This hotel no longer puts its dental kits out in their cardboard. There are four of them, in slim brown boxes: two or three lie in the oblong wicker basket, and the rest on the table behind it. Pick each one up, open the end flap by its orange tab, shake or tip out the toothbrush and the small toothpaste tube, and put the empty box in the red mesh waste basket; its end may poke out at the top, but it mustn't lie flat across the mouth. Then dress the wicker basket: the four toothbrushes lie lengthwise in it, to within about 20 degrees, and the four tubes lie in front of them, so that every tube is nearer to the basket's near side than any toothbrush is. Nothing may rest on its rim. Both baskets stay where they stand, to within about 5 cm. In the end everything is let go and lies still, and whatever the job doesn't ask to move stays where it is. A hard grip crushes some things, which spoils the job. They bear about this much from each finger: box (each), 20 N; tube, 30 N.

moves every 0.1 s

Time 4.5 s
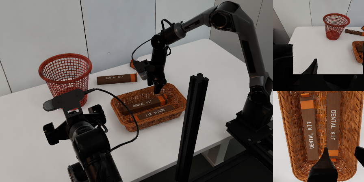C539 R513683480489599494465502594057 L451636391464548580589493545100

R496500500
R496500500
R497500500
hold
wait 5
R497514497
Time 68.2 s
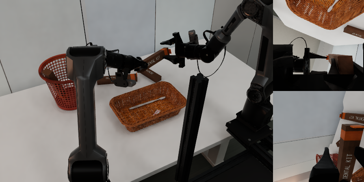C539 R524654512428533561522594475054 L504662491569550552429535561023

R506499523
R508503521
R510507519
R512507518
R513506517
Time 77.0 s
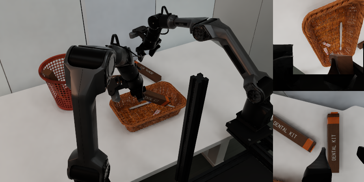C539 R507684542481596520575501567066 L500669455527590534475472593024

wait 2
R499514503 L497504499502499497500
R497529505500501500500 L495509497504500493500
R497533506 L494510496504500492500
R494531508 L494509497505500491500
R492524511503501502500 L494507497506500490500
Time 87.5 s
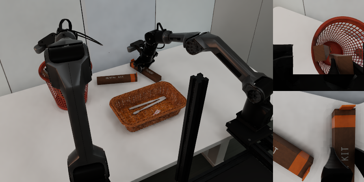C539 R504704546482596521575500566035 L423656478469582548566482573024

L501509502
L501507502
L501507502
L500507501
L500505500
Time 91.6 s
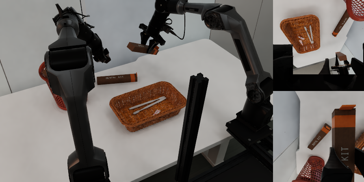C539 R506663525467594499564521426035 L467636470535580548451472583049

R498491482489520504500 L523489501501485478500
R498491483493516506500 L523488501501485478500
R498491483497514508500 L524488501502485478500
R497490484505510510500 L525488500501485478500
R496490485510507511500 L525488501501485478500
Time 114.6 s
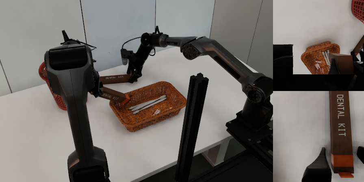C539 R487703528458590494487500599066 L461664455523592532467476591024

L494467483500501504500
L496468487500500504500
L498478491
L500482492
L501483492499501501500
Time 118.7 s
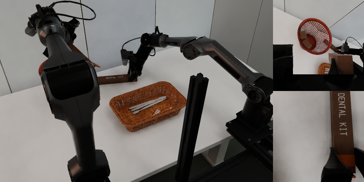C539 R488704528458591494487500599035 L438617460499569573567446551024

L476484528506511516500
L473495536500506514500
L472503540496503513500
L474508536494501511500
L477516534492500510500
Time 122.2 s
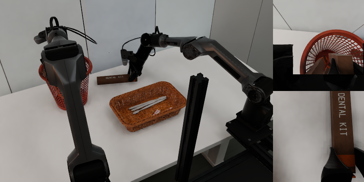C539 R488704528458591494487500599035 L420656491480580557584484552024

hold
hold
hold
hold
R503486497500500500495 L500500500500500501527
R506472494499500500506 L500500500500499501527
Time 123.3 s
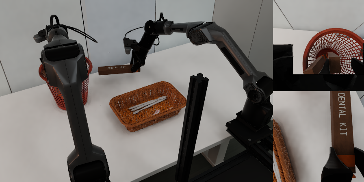C539 R491685523456589493486501599035 L421651487479580556584485552049

R514445482497498518500 L516453467501496495500
R514451484497499521500 L518469475501494491500
R513457485497499521500 L519483482501492487500
R510466487498499518500 L516492488501492487500
R510467486497499517500 L516495490502492485500
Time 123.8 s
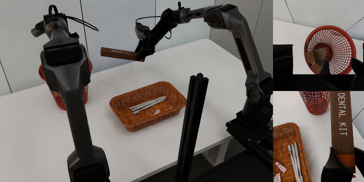C539 R496666516436576489484501599035 L426640480483580557578476558049

R511465485497499518500 L517495491502491484500
R510467487497499517500 L516495492502491485500
R511465487498499517500 L516495491502490484500
R511464485499499516500 L517495491502489482500
R509473487499499512500 L515495492501491485500
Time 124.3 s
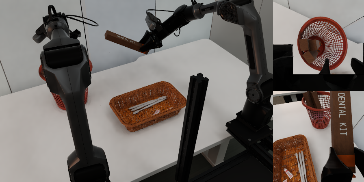C539 R500650511420558488484498599035 L433639478492581558562458566049

R508477488502499508500 L516495492501490484500
R508480488504499505500 L517494491501489482500
R508486490509500499500 L520494490501488479500
R507492494514502495500 L521494490501487477500
R505499497518503491500 L521494489500487477500
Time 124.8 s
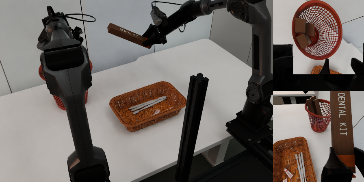C539 R503642507418558495484485598035 L440638475503580559539444573049

R505503496520503488500 L521493489500487477500
R504505497521503488500 L521493489499487477500
R505505498521503488500 L520493489499487477500
R505505499522503490500 L521494490498487477500
R505504500522503491500 L521494490498488477500
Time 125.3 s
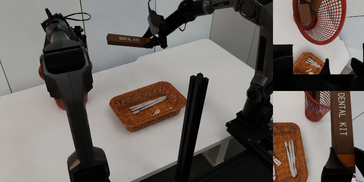C539 R504643505428568516481459589035 L448637472516578560507438578049

R505503500523502493500 L521493490497488477500
R505502499523501494500 L521493489497488477500
R504502499524500495500 L521493489496488477500
R504501499524499497500 L521493489496489477500
R504501499525497499500 L521493490496489476500
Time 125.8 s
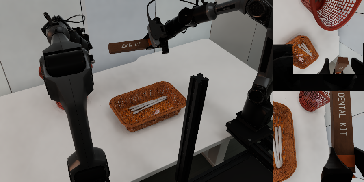C539 R506643504433564537476433571035 L456635470528574561476444579049

R504500499525496500500 L521493490495489476500
R503499498525494501500 L521492490495489476500
R503498497525493502500 L522492489494490476500
R503498496523490505500 L522492489494490477500
R503498495521488507500 L522492489493491477500
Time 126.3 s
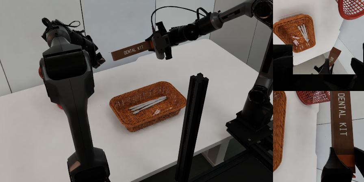C539 R508643502427548549471414542035 L463634467539569561449461577049

R502497493518486510500 L522492490493491476500
R504497494517485511500 L522491490493491476500
R504497493513484514500 L523491489492491476500
R504498492510482514500 L522491489492492476500
R502502493504487510500 L516492492495495483500
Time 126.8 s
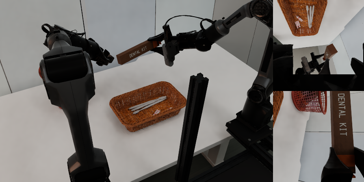C539 R509641500413527542479404517035 L470633464548562561432483571049

R502503493501487509500 L515493492495496484500
R502504494499488508500 L515492493495496485500
R503505495498487508500 L515492492495496485500
R502506495497491506500 L512493493496497489500
R502505497497495503500 L511493494497498490500
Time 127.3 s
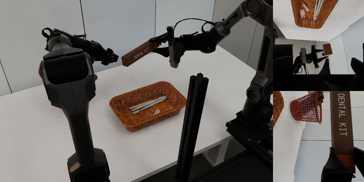C539 R510641498405515526487401511035 L474632463554557561425500566049

R501504499497498502500 L512493494496499489500
R501505501497500501500 L514493493496498488500
R501505501 L515493493495498487500
R501506501 L513493493496499489500
R501505501 L510493495498500492500
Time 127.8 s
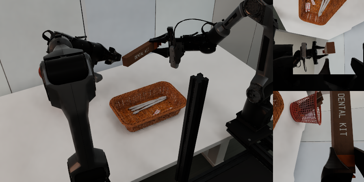C539 R510641497404515525488401512035 L476631462557554561422512562049

R501503501 L508494495500501495500
L507494496500502497500
L506494496500502498500
L506494496500502498500
L505494497
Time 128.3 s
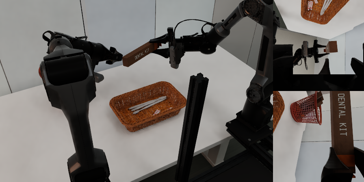C539 R510642497404515525488402514035 L478631461559553560423515562049

L503496498
L502497500
L500498501
hold
hold
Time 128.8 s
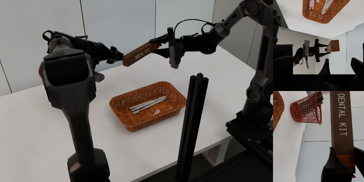C539 R510642498404515525488402514035 L478630461560553560424516563049

hold
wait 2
L509508509500501499500
L518516517499501498500
L519519520
L517521521499500499500
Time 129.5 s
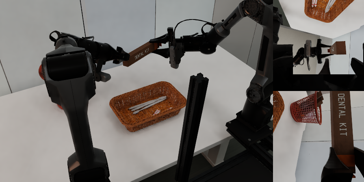C539 R510642498404515525488402514035 L484633464563551558426519564049

L513519520
L513517518
L509514514
L507512512
L505511511
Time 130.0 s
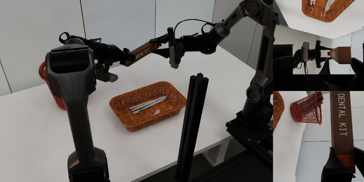C539 R510642498404515525488402514035 L489637469563551558426519564049

L505511510
L504511509
L504511509
L504510509
L503510508
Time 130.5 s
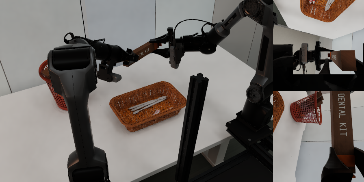C539 R510642498404515525488402514035 L492639472563551558426519564049

L501509506
L500508505
L499507504
L498506503
L498506503
L498506503
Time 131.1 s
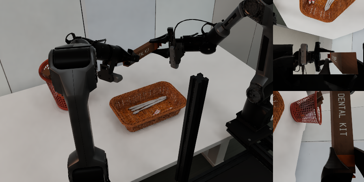C539 R510642498404515525488402514035 L492640473563551558425519564049

L498505502
L499503501
hold
hold
hold
L500501500500501499495
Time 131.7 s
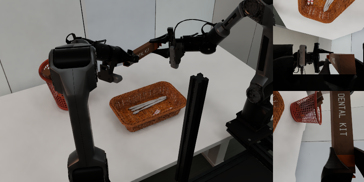C539 R510642498404515525488402514035 L492641473562552559425518563049

L500501500500501499495
L500500500500501499492
L500498499500500499492
L500498499500500499492
L501499499500500499492
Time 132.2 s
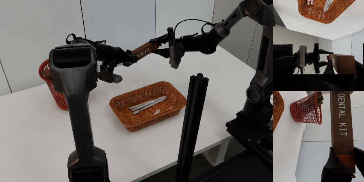C539 R510642498404515525488402514035 L492641474563552559425518564037

L501499499500501500492
L500499499500501500492
L500500499500500500492
L501500499500500500492
L501500499500501500494
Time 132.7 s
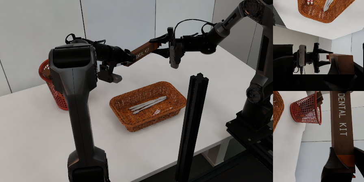C539 R510642497404514525489402514035 L492641474563551559425519564024

hold
hold
R500501500500500499521
R500501500500500499521 L501500499499500500507
R500501500500500499513
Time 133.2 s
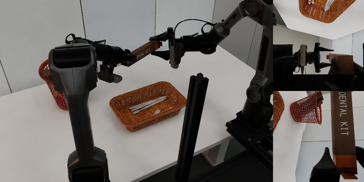C539 R510642497404515525489402514053 L492641473563551558426519564024

hold
hold
hold
hold
R513498496
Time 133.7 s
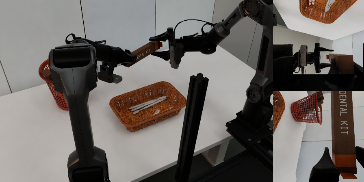C539 R510642498405515525488402514054 L492641473563552558426520564024

R526496492 L499499502
R529493491500503500500 L499499502
R524490489501506500500
R511487492502512500500
R502487496502517499500
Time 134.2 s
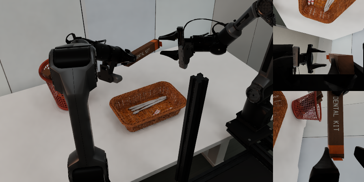C539 R519639494407516533488402514054 L492641473563552558425519564024

R497488498502519498500
R497489500502519498500
R498491500502517498500
R498492499502516498500
R498492499502516498500
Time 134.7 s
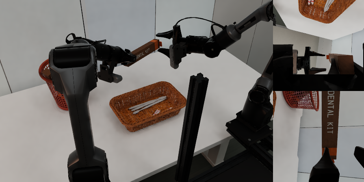C539 R517635493418518554489402515054 L492641473563552558425519564024

R497491500502515498500
R496492508502511499500
R495493516502507500500
R499495520502503500500
R505499521
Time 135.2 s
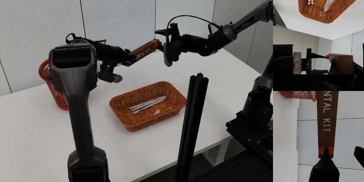C539 R516634496426518564489402515054 L492641473563552558425519564024

R510500521
R511500520
R510500520
R510501520
R505501521
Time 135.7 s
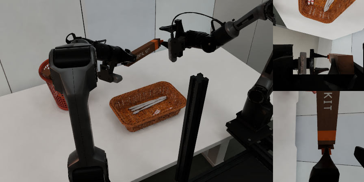C539 R521634504426518565489402515054 L492641474563552558425519564024

R500502523
R492502521
R486502519
R490501519
R497500520
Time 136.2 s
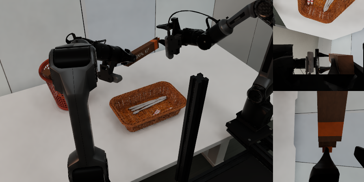C539 R519636513426519564489402515054 L492641474562552559425519563024

R506499516
R510498512
R510497508
R509497505
R508497503
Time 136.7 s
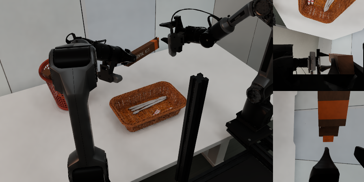C539 R522636517426519565489402516054 L492641474563552558425519563024

R508496503
R509496502
R509496502
R506496501
R503496500
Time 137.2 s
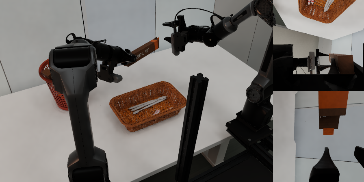C539 R525637519426520565488402516054 L492641474563552558425519564024

R501495499
R500495499
R500496499
R500497499
R500498499
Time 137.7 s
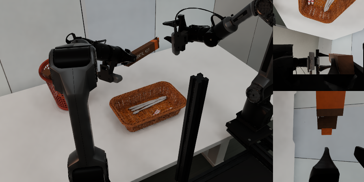C539 R525636518426518564489402515054 L492641474563552558425519564024

hold
hold
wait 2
R500505496497501495500 L499514492503505504500
R501510492494502490500 L498526484506509507500
R501513491493502488500 L498531481507510508500
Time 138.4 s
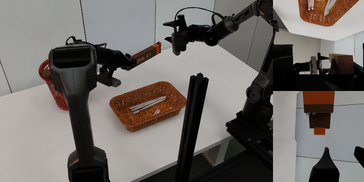C539 R526636517427521565486402516054 L492644471564553556428515568024

R500516489491502486500 L498534480507510508500
R499515489489502486500 L497536480508511508500
R498512490490501488500 L498535482507510507500
R499512490489501488500 L497537481507511507500
R499512489489500488500 L497538480508511508500
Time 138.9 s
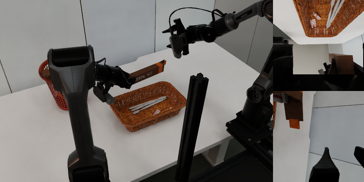C539 R526642513434542562470409529054 L492657463566555552439498579024

R499511490489500489500 L498535481507510507500
R498512489488499489500 L499536480507511509500
R498513487486499488500 L500537479507511511500
R498510489488498490500 L500530484505508509500
R498512488486498490500 L502525488503505513500
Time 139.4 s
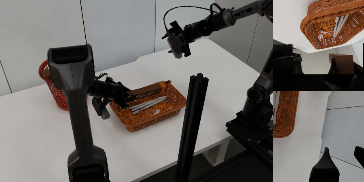C539 R527647508442562552456422544054 L492671454566559546456481588024

R498515486484497489500 L505522492501503516500
R498518483481497487500 L508516495498501519500
R498520481479496487500 L509507497498501520500
R499520481478496487500 L507498500497500519500
R499519481477495488500 L505492504497499517500
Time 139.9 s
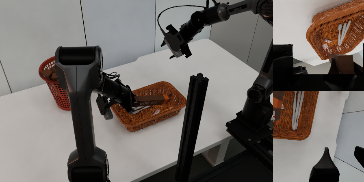C539 R527653503452581533444442559054 L496675452552574542465474590024

R499518481477495489500 L504489505497499515500
R499517482477495490500 L503488506497499514500
R500512487483496493500 L501492505498499510500
R500510488484496495500 L500492505499499509500
R500509489485496495500 L501492505500499509500
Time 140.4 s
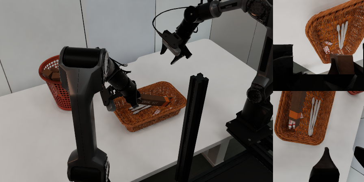C539 R527657498459590512437462568054 L497673453541583537470474592024

R499509488485495495500 L503490505500499509500
R499507490489496497500 L502492504500499506500
R499506491489496497500 L502492504500500506500
R499506491488496497500 L503491503500500506500
R499506490487496497500 L504490503499500507500
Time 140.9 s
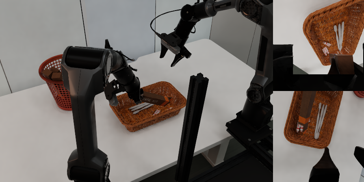C539 R527660496463593497433476570054 L499670454532588535473473592024

R500507489487496497500 L504491503499500508500
R499505491490497498500 L503493503500500505500
R499502494493497499500 L501496503
R499501495496498500500 L500498502
R499500496497498500500 L501498502
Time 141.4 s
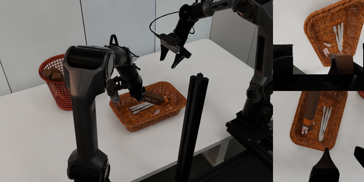C539 R527661494465593489432482571054 L499668454528590534474473593024

R498501496497498500500 L501498503
R499501496497498500500 L501498503
R499500497 L501498502
hold
hold
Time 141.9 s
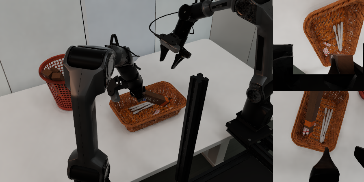C539 R527661493465593486431484570054 L499668454528590534475473593024

hold
hold
hold
hold
hold
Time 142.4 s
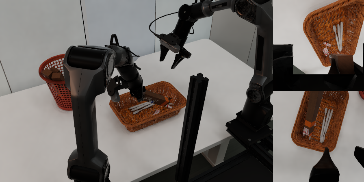C539 R527661493465593486431484570054 L499668454528590534475473593024

hold
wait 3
L496501498502500497500
L491502496503500494500
L489504494504500492500
L487505493504500491500
